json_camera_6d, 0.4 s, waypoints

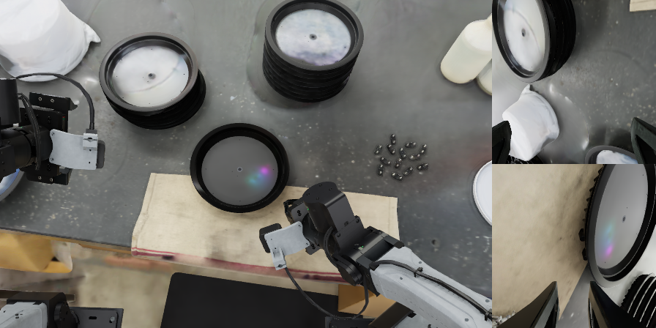R 92 93 822, -38 -19 91, -39 -86 -34, 26. L -310 -53 719, 14 -22 97, -13 96 24, 97. Camera 840, 2 -42 -91
{"right": {"position": [0.092, 0.093, 0.822], "rotation": [-0.841, 0.480, -0.248, -0.387, -0.856, -0.342], "gripper": 0.026}, "left": {"position": [-0.310, -0.053, 0.719], "rotation": [0.982, 0.155, -0.108, -0.126, 0.963, 0.238], "gripper": 0.097}}

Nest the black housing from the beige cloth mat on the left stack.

{"right": {"position": [0.070, 0.086, 0.823], "rotation": [-0.796, 0.543, -0.268, -0.428, -0.818, -0.384], "gripper": 0.027}, "left": {"position": [-0.310, -0.053, 0.719], "rotation": [0.982, 0.154, -0.108, -0.125, 0.963, 0.238], "gripper": 0.098}}
